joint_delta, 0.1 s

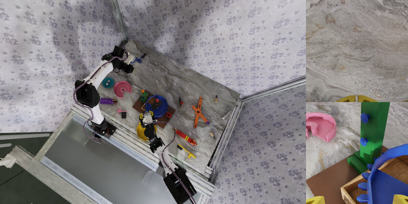R joints 62 90 32 38 15 5, 235 52 120, 65 69 -33, 73 -69 0, 49. L joints 8 117 97 -50 21 10, 476 323 111, 39 -29 -87, -12 -96 27, 0. Camera 168 -44 942, 20 11 -97, 50 -87 0

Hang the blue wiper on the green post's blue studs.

R500500500500500500501 L525561580499431535500
